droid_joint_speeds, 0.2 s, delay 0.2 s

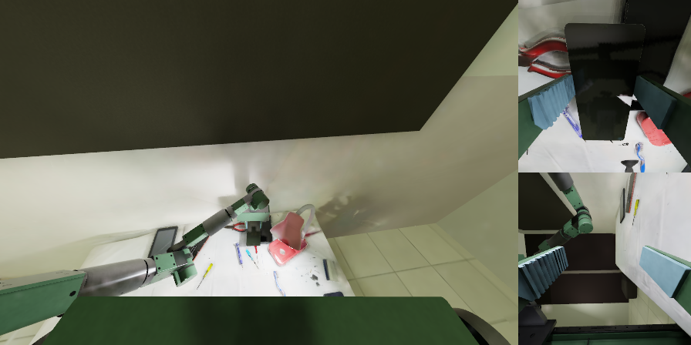R joints 77 -54 -139 -106 136 32 -39, 180 -56 154, 19 98 -1, 0 -1 -100, 86. L joints -118 -107 144 -76 -14 106 -60, 535 30 58, 0 0 -100, 2 -100 0, 69. Torso joints 534. Base. Camera 139 1 777, 75 0 -66, 0 -100 0

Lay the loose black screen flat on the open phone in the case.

[0.00, 0.00, 0.00, 0.00, 0.00, 0.00, 0.00, 0.00, -0.11, -0.17, 0.00, 0.45, 0.00, -0.25, 0.03, 0.24, 0.000, 0.000, 0.000, 0.00]
